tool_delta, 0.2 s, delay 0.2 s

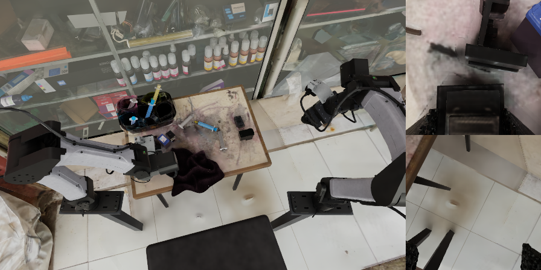R 371 678 449, -24 92 30, 78 0 63, 79. L -200 819 343, -12 82 56, 98 0 21, 48. Camera 837, -1 88 48, 100 1 0

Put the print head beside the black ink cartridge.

R500500500500500500499 L530508449497499514489
